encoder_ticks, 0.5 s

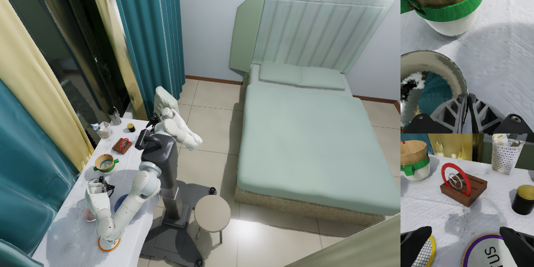R joints -128 -77 149 -121 6 29 73, 250 -400 144, 75 32 -58, 38 -93 -3, 82. L joints 35 -32 -13 -103 -34 36 -33, 414 103 62, 20 -50 -84, -96 -26 -7, 3. Camera -374 658 1519, 10 -62 -78, -99 -16 0
595,1175,3747,669,2119,2381,2883,82,2450,1682,1900,875,1661,2454,1667,3

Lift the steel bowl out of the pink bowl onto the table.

595,1175,3747,669,2119,2381,2883,82,2470,1688,1901,881,1666,2413,1680,0
